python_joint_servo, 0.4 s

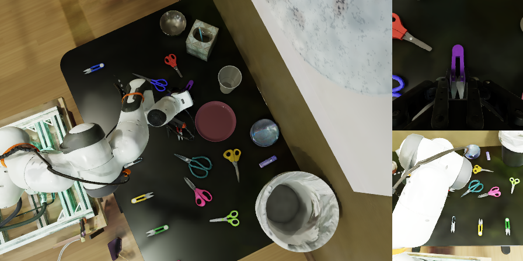R joints -27 59 34 -119 5 197 -60, 640 123 15, 45 36 -82, 64 -77 1, 25. Camera 559 -240 1414, 4 12 -99, 93 -37 -1
arm.servo_j([-0.479, 1.036, 0.593, -2.080, 0.079, 3.440, -1.047])
arm.gripper.move(0.025)

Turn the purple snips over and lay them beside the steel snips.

arm.servo_j([-0.492, 1.041, 0.598, -2.082, 0.074, 3.434, -1.048])
arm.gripper.move(0.000)
